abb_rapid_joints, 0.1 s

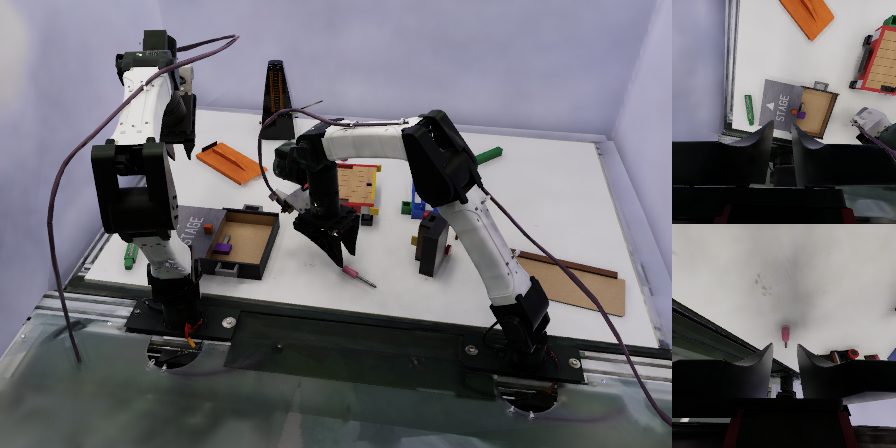R joints 62 130 109 -74 0 1, 181 34 47, -4 -7 -100, 87 -49 0, 37. L joints 14 62 70 -63 2 2, 234 359 226, 57 11 -82, 20 -98 0, 27. Camera -714 -79 863, 77 11 -63, 14 -99 0
T_ROB_R: MoveAbsJ [62.1,129.8,109.1,-74.0,-0.2,1.1], vmax, fine, tool0;
T_ROB_R: g_MoveTo 37.4;
T_ROB_L: MoveAbsJ [14.4,62.0,70.3,-63.2,2.2,2.2], vmax, fine, tool0;
T_ROB_L: g_MoveTo 27.0;

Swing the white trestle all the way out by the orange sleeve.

T_ROB_R: MoveAbsJ [62.2,128.8,104.4,-70.3,0.0,-0.4], vmax, fine, tool0;
T_ROB_R: g_MoveTo 38.3;
T_ROB_L: g_MoveTo 26.7;
